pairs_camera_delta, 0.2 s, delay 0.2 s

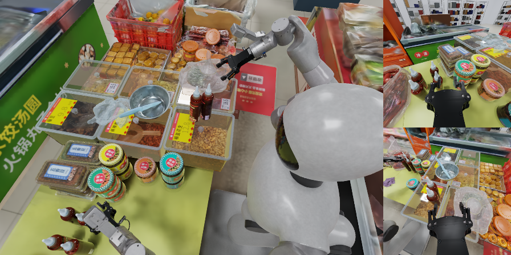R 127 -235 861, -80 42 43, -16 -83 53, 71. L -328 289 708, -77 -26 59, 57 -68 45, 41. Camera 992, 1 -55 -84

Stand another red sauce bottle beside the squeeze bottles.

L: position x=+60 y=-101 z=-35 rotation rx=+0.1 ry=+8.8 rz=+15.0 grip=+1
